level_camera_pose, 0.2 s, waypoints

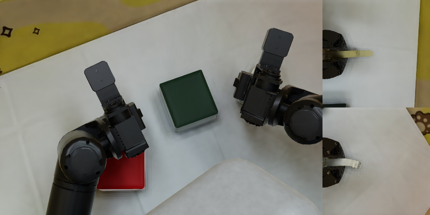R 213 997 293, 14 90 41, 95 0 -32, 13. L -101 998 212, -16 93 33, 90 0 44, 12. Camera 1013, 0 97 22, 100 0 0
R553749323514590541595500468013 L475749303484593533590500544012

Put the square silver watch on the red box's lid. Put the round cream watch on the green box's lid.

R553749323514590541595500468003 L475749303484593533590499544002
